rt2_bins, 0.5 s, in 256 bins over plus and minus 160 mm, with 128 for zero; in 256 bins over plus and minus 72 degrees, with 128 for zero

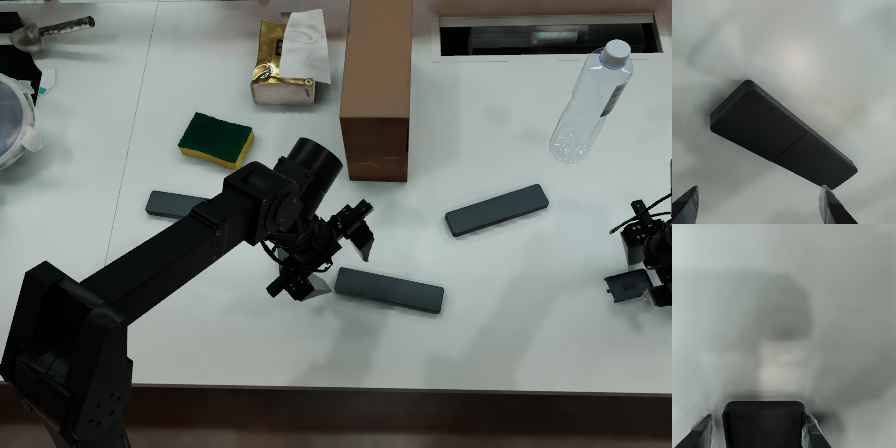R 320 -362 13, -1 0 -100, -97 -25 1, 44. L 305 47 69, -2 -37 -93, 59 -75 29, 56. Camera -1 4 864, 43 7 -90, 3 -100 -6

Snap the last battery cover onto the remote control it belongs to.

0 128 137 163 133 128 137 170 127 133 137 102 63 67 87
